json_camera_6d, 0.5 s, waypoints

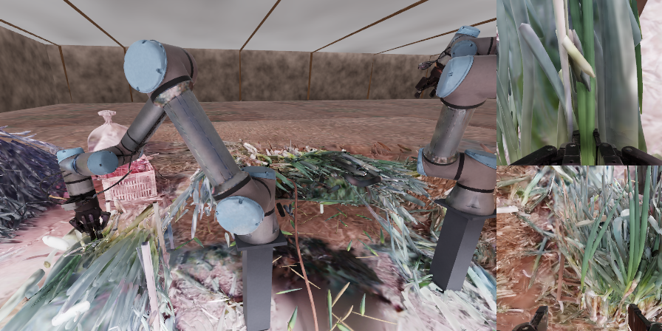R 887 -348 1243, -10 67 73, -97 9 -22, 88. L -542 257 877, 15 97 22, -99 16 -5, 16. Camera 628, 0 -95 -32
{"right": {"position": [0.887, -0.348, 1.243], "rotation": [0.216, 0.732, -0.646, -0.971, 0.094, -0.218], "gripper": 0.088}, "left": {"position": [-0.542, 0.257, 0.877], "rotation": [0.085, 0.206, -0.975, -0.986, 0.162, -0.051], "gripper": 0.016}}

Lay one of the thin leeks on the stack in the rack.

{"right": {"position": [0.887, -0.348, 1.243], "rotation": [0.216, 0.732, -0.646, -0.971, 0.094, -0.218], "gripper": 0.088}, "left": {"position": [-0.541, 0.258, 0.876], "rotation": [0.085, 0.205, -0.975, -0.985, 0.164, -0.051], "gripper": 0.034}}
